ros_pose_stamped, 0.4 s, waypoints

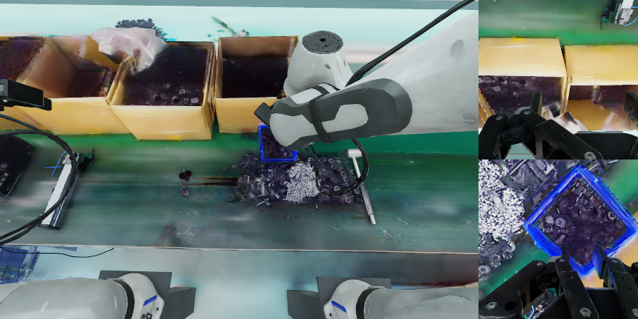R 475 -119 126, 13 0 -99, 70 71 9, 31. L 346 427 380, 46 0 -89, -2 100 -1, 88. Camera 67 13 713, 46 1 -89, 3 -100 0
right_pose: {position: {x: 0.4751, y: -0.1193, z: 0.1261}, orientation: {x: 0.379, y: 0.923, z: 0.027, w: 0.060}}
right_gripper: {position: 0.0305}
left_pose: {position: {x: 0.3464, y: 0.4269, z: 0.3801}, orientation: {x: -0.012, y: 0.972, z: -0.001, w: 0.235}}
left_gripper: {position: 0.0876}

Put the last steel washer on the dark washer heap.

right_pose: {position: {x: 0.4750, y: -0.1195, z: 0.1154}, orientation: {x: 0.379, y: 0.923, z: 0.028, w: 0.058}}
right_gripper: {position: 0.0301}
left_pose: {position: {x: 0.3463, y: 0.4269, z: 0.3802}, orientation: {x: -0.012, y: 0.972, z: -0.001, w: 0.235}}
